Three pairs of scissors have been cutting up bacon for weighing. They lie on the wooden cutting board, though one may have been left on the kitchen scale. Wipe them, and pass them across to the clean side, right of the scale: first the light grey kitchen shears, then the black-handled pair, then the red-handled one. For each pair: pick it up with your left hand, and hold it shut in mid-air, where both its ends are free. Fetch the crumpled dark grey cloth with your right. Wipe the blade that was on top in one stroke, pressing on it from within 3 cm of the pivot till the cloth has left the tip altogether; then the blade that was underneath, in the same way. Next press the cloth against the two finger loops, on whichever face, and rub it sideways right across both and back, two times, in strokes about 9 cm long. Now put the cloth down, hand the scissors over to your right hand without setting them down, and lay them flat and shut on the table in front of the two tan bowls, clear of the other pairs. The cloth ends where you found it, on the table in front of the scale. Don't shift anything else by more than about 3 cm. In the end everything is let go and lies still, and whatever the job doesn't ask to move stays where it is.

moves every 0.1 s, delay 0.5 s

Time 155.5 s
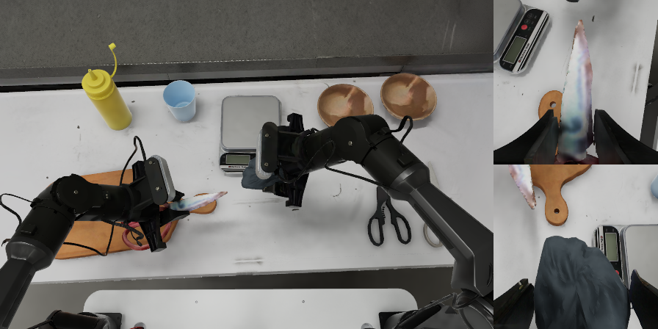C567 R508669321446584511504490599074 L468676307561576521530502405027

R498500484493497501490
R499501488495498500490
R500501493497498500490
R500501497
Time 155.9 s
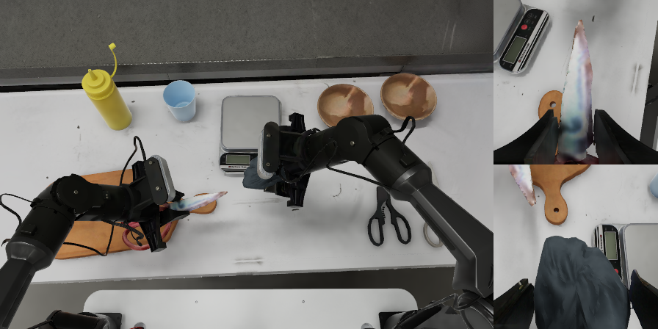C567 R508668321446584510504490599074 L468676307561576521530502405027

R500500498
R500501500
hold
hold
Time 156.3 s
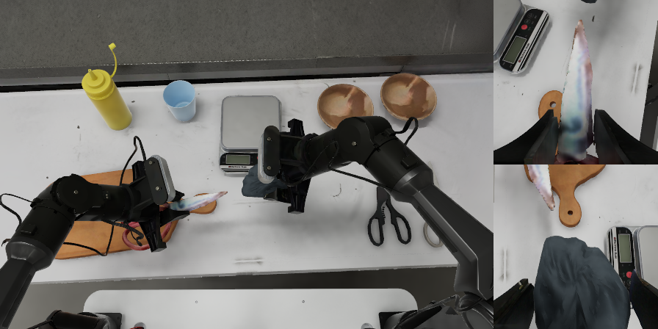C567 R508668317445583505502496600074 L468676307561576521530502405027

R499501500495505502490 L507487501497494495490
R498501500490510503490 L514474503493488491490
R497501500485514505490 L518464504491483487490
R496500500483516506490 L520460501490483486490
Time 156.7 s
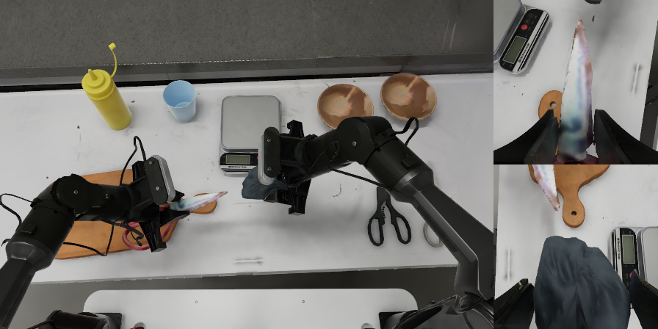C567 R508668316445583503501497600074 L468676307561576521530502405027

R494499501483516506490 L519460499489483485490
R492497501484516506490 L518461498489484485490
R491494502484515507490 L516461499489483485490
R490491503484515507490 L514461499489483485490
R488488504484515508490 L512462500489483485490
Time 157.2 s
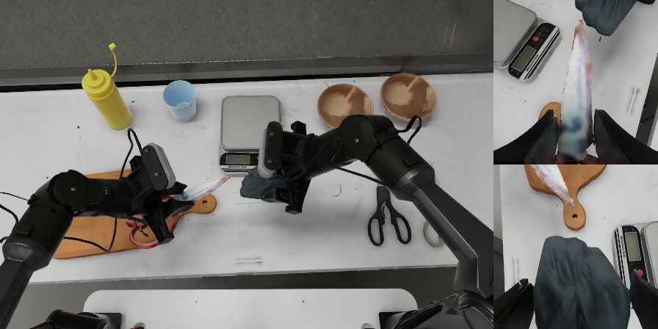C567 R507668316443582502509504599074 L471670310564573525541495409027

R487487504484515508490 L511462501489483485490
R486485504484515509490 L509463502490483485490
R486484505484515509490 L508463503490483485490
R485482506484515510490 L506464505491483485490
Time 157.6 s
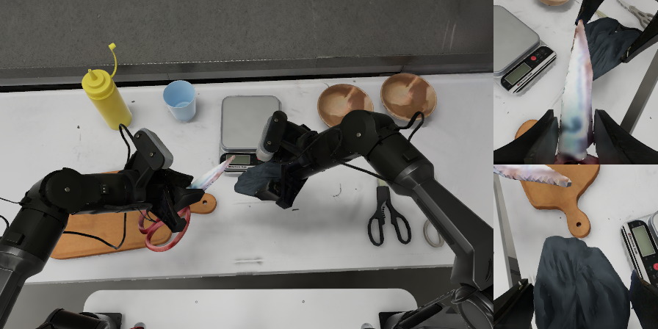C567 R505666316437578499528524593074 L477657310569566530558474422027

R484481506484515510490 L504465507491482485490
R483479507484515510490 L502466509492481485490
R483478508484515510490 L501467511492481485490
R483478509484514511490 L499468513493480485490
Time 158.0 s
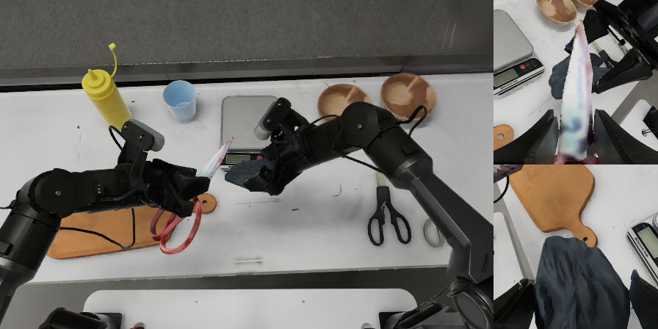C567 R501662318431572499541540582074 L480647309573560534566454440027

R482477509484514511490 L497469514493480485490
R483477510485514511490 L496470516494480485490
R483476512485515511490 L495470517494480485490
R483477514485515511490 L494471518495480485490
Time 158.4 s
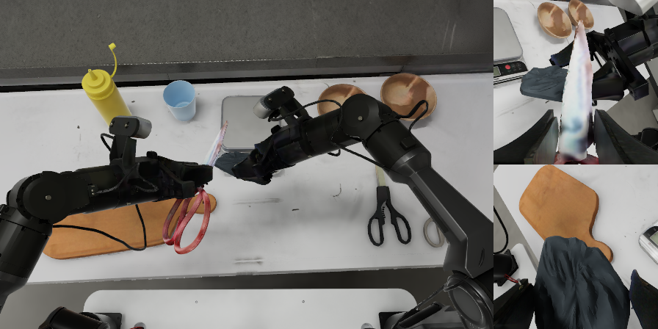C567 R497657321424565500550557566074 L482638310575554539567437460027

R483477515485515512490 L493471519495480484490
R484478516486515512490 L491473521496480484490
R484477517486515512490 L490474522496480484490
R485478518486515511490 L490475524496479485490
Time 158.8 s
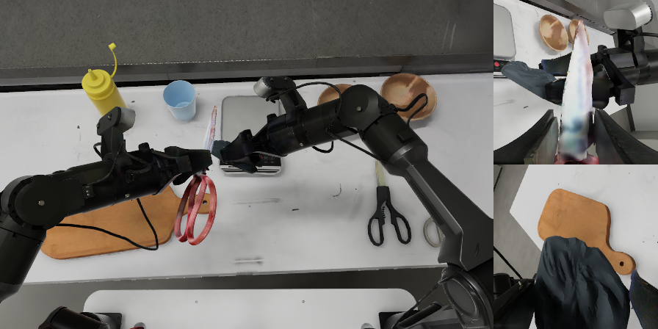C567 R493652324419558502553571546074 L482631312574549546562423484027

R486478518486514511490 L489476525496479485490
R487479519486514512490 L489479527497479484490
R487480519486514512490 L489482530497479484490
R488480520486515512490 L489486532497479485490
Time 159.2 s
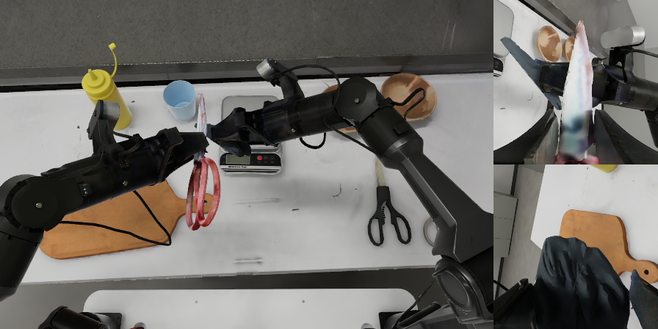C567 R489648329415552507552581526074 L481627315571546553552415504027

R489480520486515512490 L489489534497479485490
R490481521487515511490 L490492535498479485490
R491482521487514511490 L490494536498479485490
R491483521487514511490 L492500536499480486490
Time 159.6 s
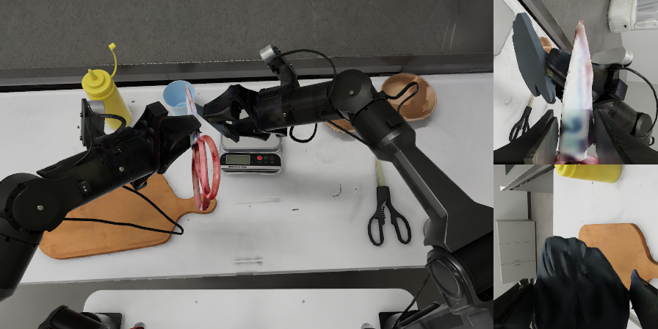C567 R485644336412545514546589501074 L479623320566542562533409526027

R492483520487514512490 L494505536499482488490
R492484520487515512490 L495500527503487493490
R492484519488515512490 L495491518507492497490
R487482514489514511490 L495485511510496499490
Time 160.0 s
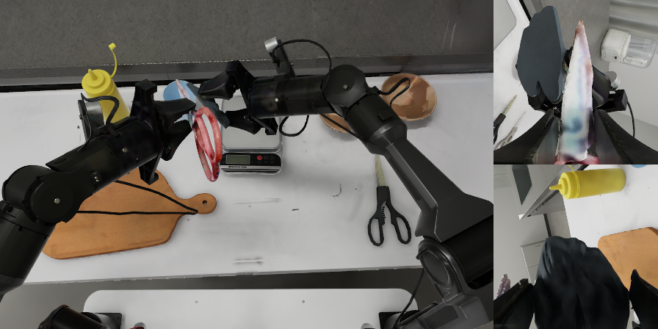C567 R483642343411540522536591478074 L478625328559541569512411543027

R484481509490513510490 L496482509511498500490
R483479501495509508490 L496482509512498501490
R484478495499505505490 L496482509512498501490
R485478492503502503490 L495484508510498500490
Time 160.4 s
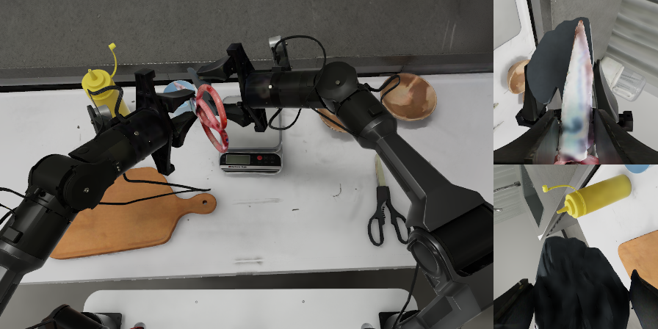C567 R481642349412537529524588460074 L477630335552544574494416554027

R486478491504501502490 L497487505508498500490
R491480494505501502490 L498491503505499500490
R496481497505501501490 L498494502503499499490
R495483500505500501490 L500495500
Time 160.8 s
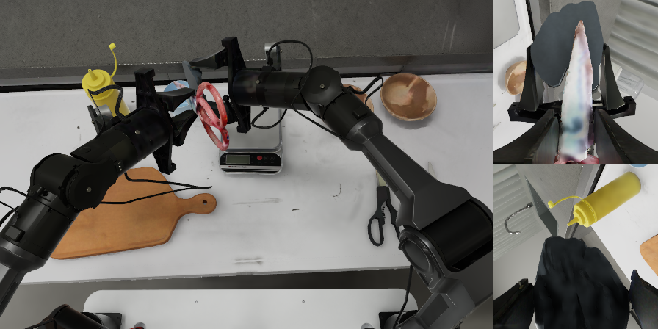C567 R476643353414535536509582443074 L477630336551542575492416553027

R493485503505500501490 L500496499
R489489509505499501490 L500497499
R485493513505499501490 L500498499
R483494515505499501490
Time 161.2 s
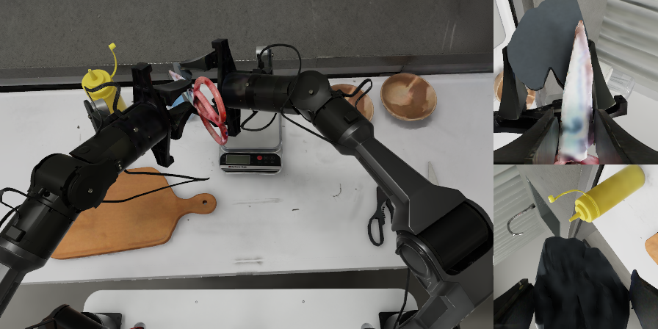C567 R473642352414535538507581442074 L476628338549538578493412547027

R482493515505499502490
R481490514506499502490
R480488513506499502490
R487483508506500502490
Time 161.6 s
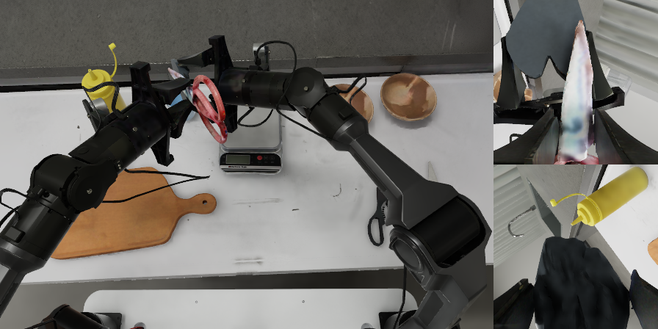C567 R471643355414535538507581442074 L476627338549537579492412546027

R490481508506500502490
R491479508506500502490
R491477508506500502490
R494476504506500502490
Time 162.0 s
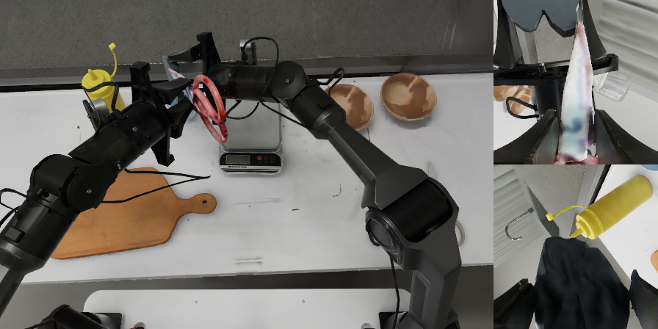C567 R465649362414535537508581442074 L476627338549537579492412546027

R495475502507500502490
R496473502507500503490
R496472503507500503490
R496472504507500503490
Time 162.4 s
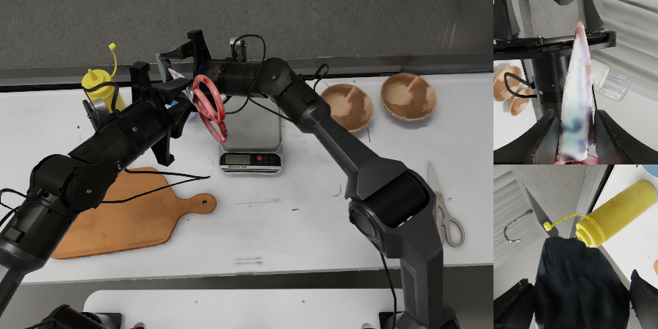C567 R461652366414536537508581441074 L476627338549537579491412546027

R497472504507501503490
R497472504507501502490
R498470501507501502490
R500468500507501503490
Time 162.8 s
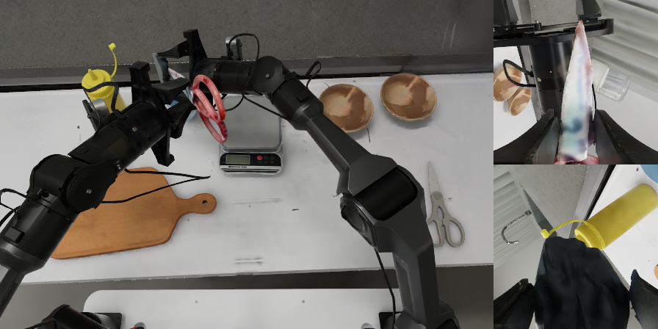C567 R459655368414536537509580441074 L476627338549537579491412546027

R500466498507500503490
R500465497507500503490
R500465497507500503490
R501466497507501503490
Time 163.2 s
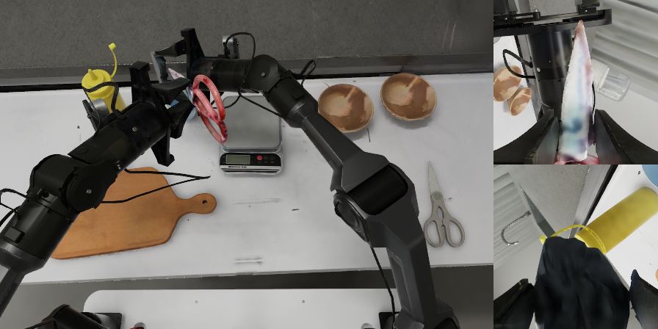C567 R458656370414536537509580441074 L476627338549537579492412546027

R501469497507501503490
R501476499505501503490
R502486501504501502490
R501495502
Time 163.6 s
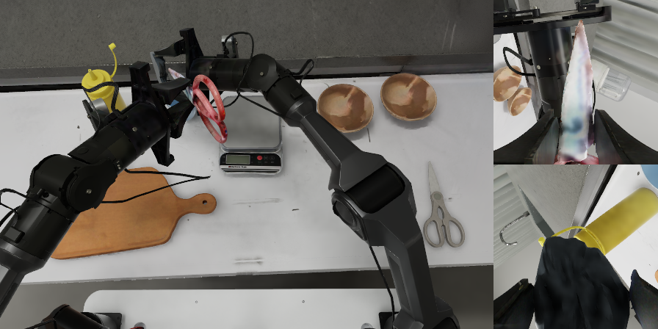C567 R457657370414537536509580441074 L476627338549537579492412546027

R501500502
R500502501
R500502500
R500502500
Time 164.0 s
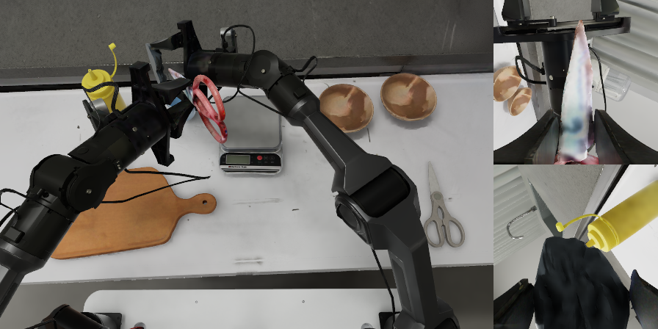C567 R457649369413533538508583445074 L476627338549537579492412546027

hold
hold
hold
R515504499495500500490
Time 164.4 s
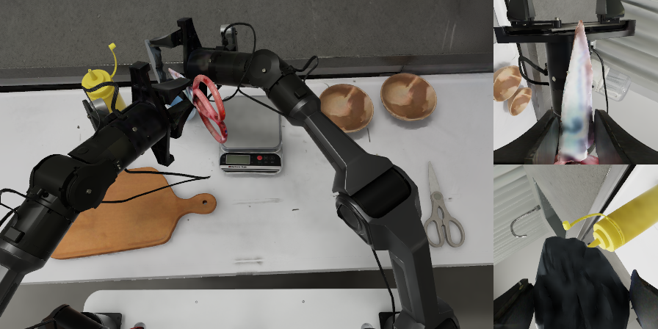C567 R457648370413531539507584447074 L476627338550537579492412546027

R529507497490499500490
R538509497488499500490
R538500489488498500490
R534492478489498500490
R530487469488497501490
R519491476490497501490
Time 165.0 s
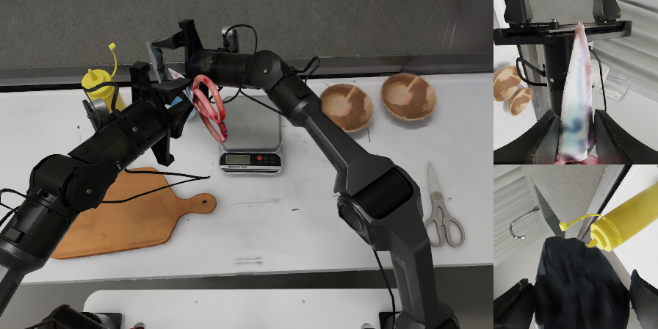C567 R458649369413532538507583445074 L476627338550537579492412546027

R517492475491497501490
R518494472491497500490
R521493467490497499490
R515496475492497500490
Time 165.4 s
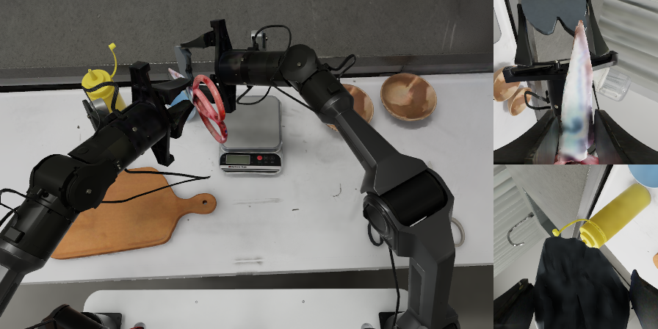C567 R472648366414537535506576435074 L476627338550537579492412546027

R515498474492497499490
R516500471492498498490
R519499466491498497490
R513502476493498497490
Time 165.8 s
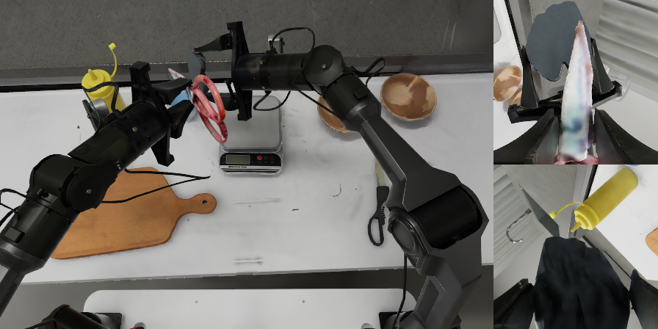C567 R479641358413538532505572431074 L476627338550537579492412546027

R512503475493497497490
R514505472493498496490
R517505467493498496490
R512508477493498496490
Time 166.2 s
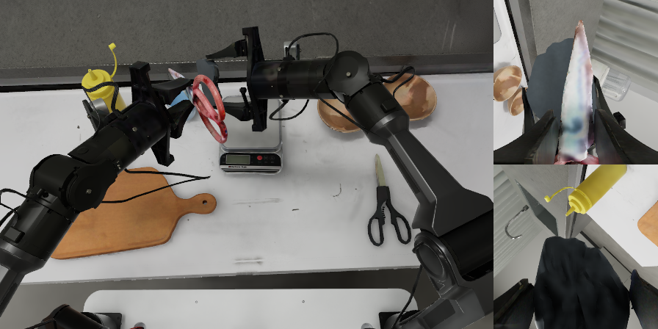C567 R485635349413538531506570429074 L476627338550537579492412546027

R510509477493499496490
R511511474493499495490
R513510469494500494490
R507512479494499495490
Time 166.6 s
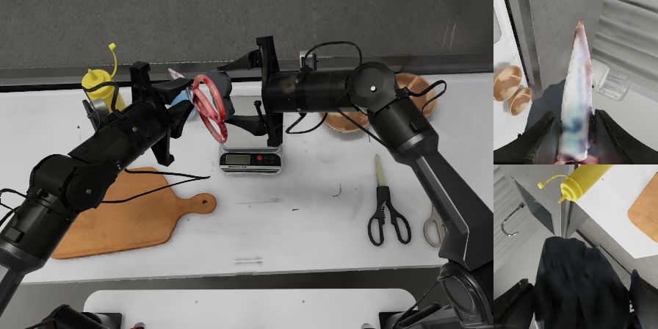C567 R490629339413540529507569428074 L476627338550537579492412546027

R501512480494499496490
R497513478494499495490
R491515484493501495490
R486515493493502496490
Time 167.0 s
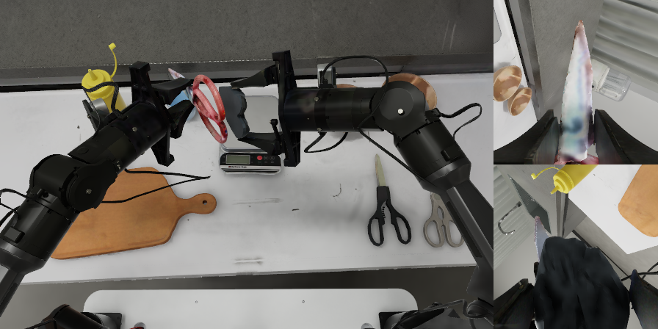C567 R496625328414542530509570429074 L476627338550537579492412546027

R482517502493503496490
R481517506494504496490
R484504517501505499490
R487492527507505501490
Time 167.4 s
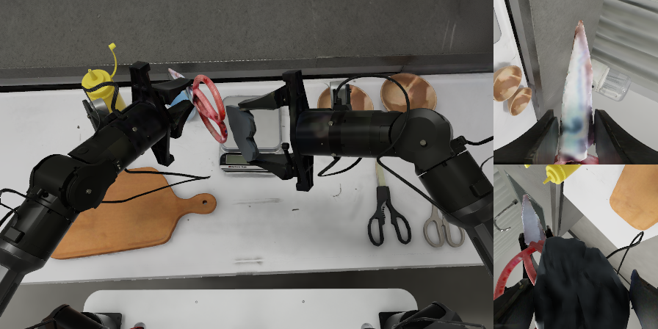C567 R498621317415543530511570430074 L476627338550537579492412546027

R488482531512505503490
R487478533514505504490 L501503500
R486479535515505503490 L501503500
R486479537515505503490 L501503500
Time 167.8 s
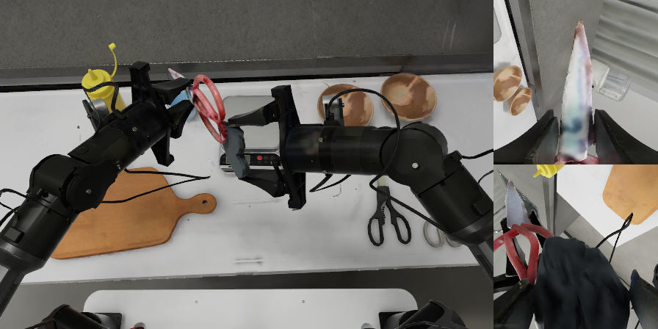C567 R495621313416545530512569429074 L476627338549536579492412546027

R486478537515505503490 L501503500
R486477537514505504490 L501503500
R486489531509504501490 L501502500
R487502526505504497490 L500502501
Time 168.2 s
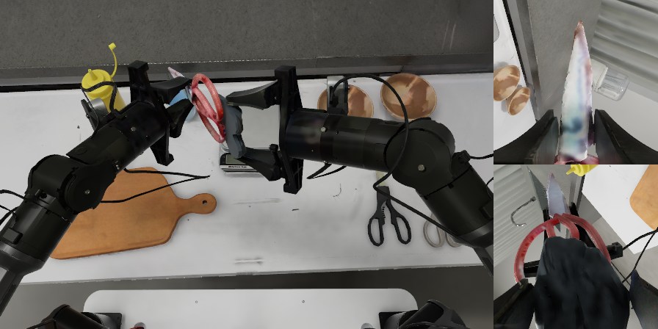C567 R494612316415537538506578438074 L476626338550536579491411546027

R488522516495503495490 L500502501
R489537508487502494490
R490548502482502493490
R490556496479500491490
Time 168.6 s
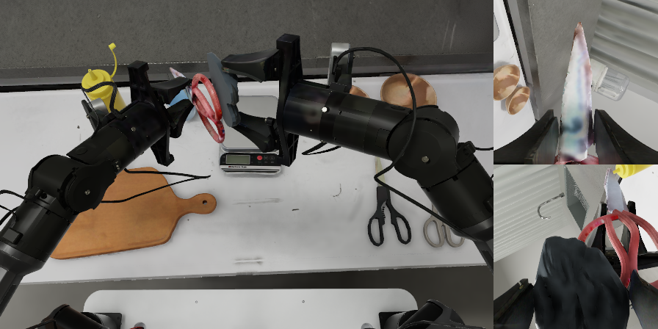C567 R493599322415523547500590456074 L476626338550536579491412546027

R490557494479500490490
R491556493479500490490
R492557492478500491490
R493557491479500491490
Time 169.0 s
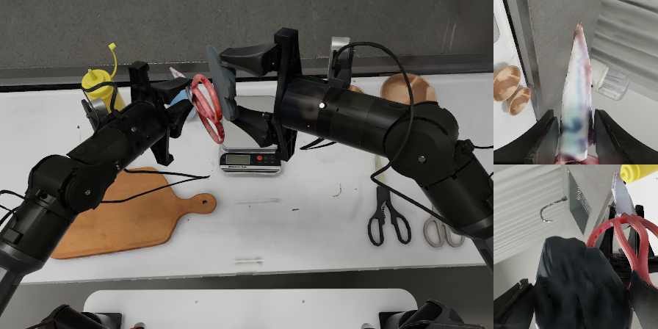C567 R493600322416526548501589455074 L476626338550536579492411546027

R492545498484501494490
R491531505490503497490
R490510516500504499490
R488494524507504500490
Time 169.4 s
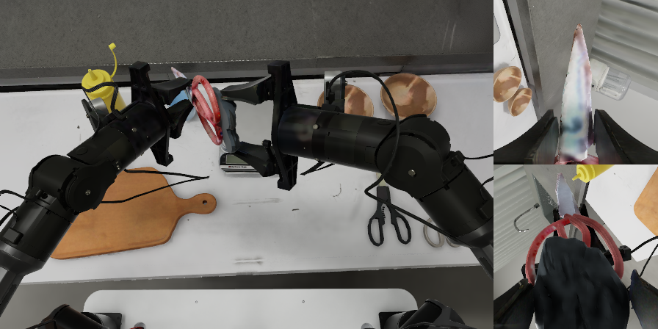C567 R493612316418540541507578438074 L476626338550536579493411545027

R488484531513504501490
R487476535516505503490
R486476537517505503490
R485477538517505502490
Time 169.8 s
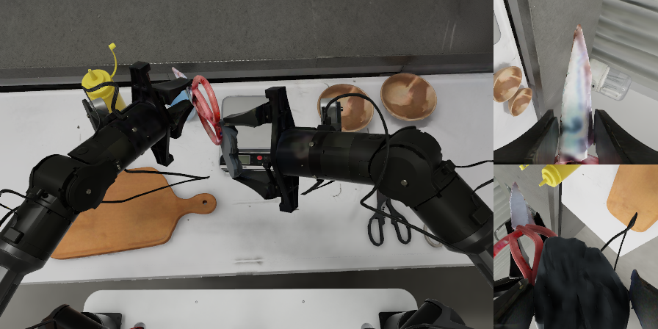C567 R493620312420548536509569428074 L476627338550536579492411546027

R485477539518505502490
R485476539518505503490
R485487533513505500490
R486499527508504497490
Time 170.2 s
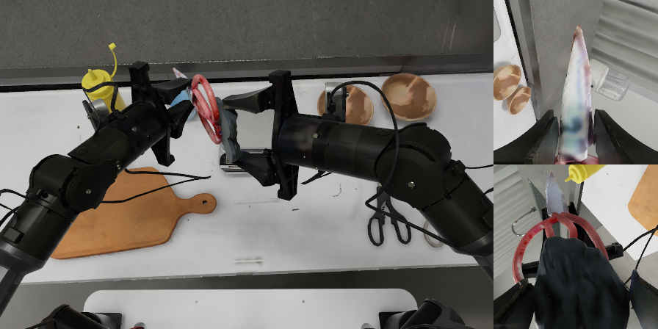C567 R493611316419539544505579438074 L476627338550536579491412547027

R488519517498503495490
R489534509489503494490
R489546503484502493490
R489554498481501492490
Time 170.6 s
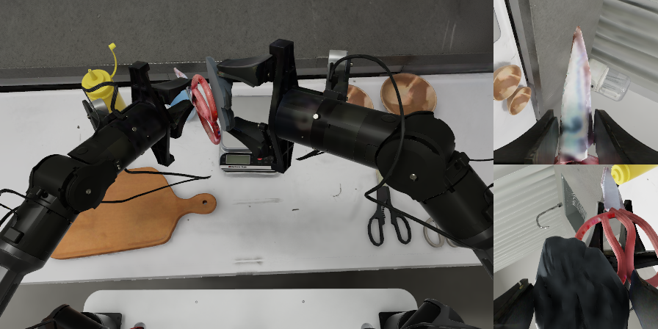C567 R492600321418527551500589454074 L476627338550536579491412546027

R490556496480501491490
R491555495480502492490
R492552495481502492490
R492548497483502492490
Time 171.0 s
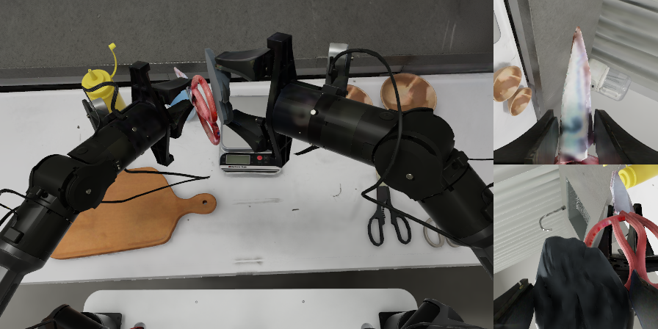C567 R491600321420529552501589454074 L476627338550536579492411546027

R492542500487501493490
R492535504490501494490
R492531506492501495490
R496526511495501496490
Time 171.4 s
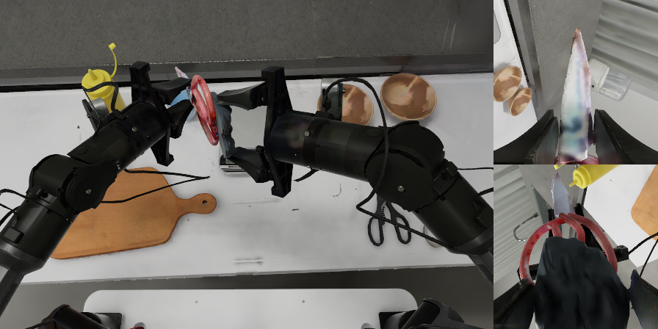C567 R492612315422543545506577436074 L476627338550536579492411546027

R499523515496502496490
R500522517497501496490
R501521519498502496490
R502520520498502496490
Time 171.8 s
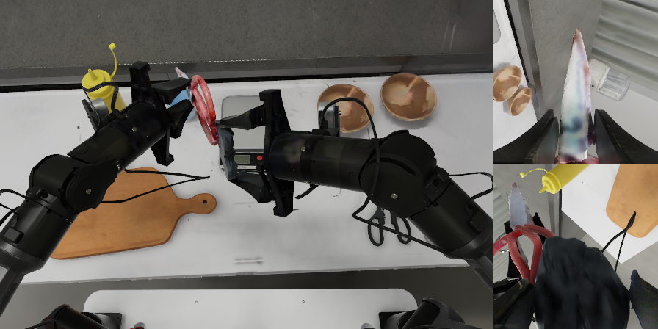C567 R492620311423551539509568427074 L476627338550536579492412546027

R502520519498502496490
R502520519498502495490
R499520518498501495490
R497520517498501496490
